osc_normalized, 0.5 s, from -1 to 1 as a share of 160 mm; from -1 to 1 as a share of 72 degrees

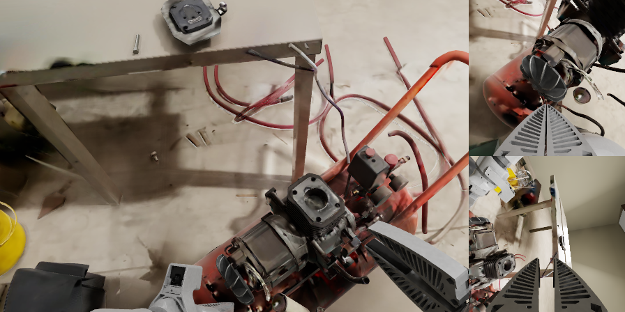R 540 42 865, 63 73 -29, 33 9 94, 26. L 472 259 512, 33 -30 -89, 0 -95 32, 0. Camera 363 142 1353, 47 19 -86, 21 -97 -10

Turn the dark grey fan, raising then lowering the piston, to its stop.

[0.000, 0.000, 0.000, 0.000, 0.000, 0.000, 0.54, 0.086, -0.056, 0.016, 0.000, 0.000, 0.000, 1.00]
